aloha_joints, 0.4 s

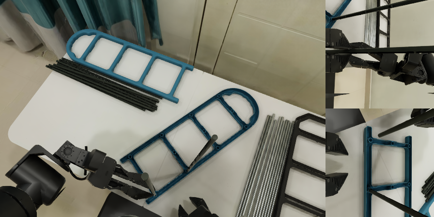R joints -34 -62 95 -140 -55 33 -33, 186 -45 69, 29 50 -81, 86 -50 0, 35. L joints 43 23 10 -132 0 1 -76, 171 81 183, 8 -91 -41, -100 -9 0, 9. Camera 150 28 888, 35 16 -92, 42 -91 0
[0.746, 0.407, 0.168, -2.299, -0.002, 0.022, -1.323, 0.09, -0.600, -1.089, 1.652, -2.450, -0.954, 0.583, -0.573, 0.33]

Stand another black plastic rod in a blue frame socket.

[0.732, 0.403, 0.149, -2.253, -0.014, -0.014, -1.314, 0.00, -0.600, -1.089, 1.652, -2.450, -0.954, 0.583, -0.573, 0.32]
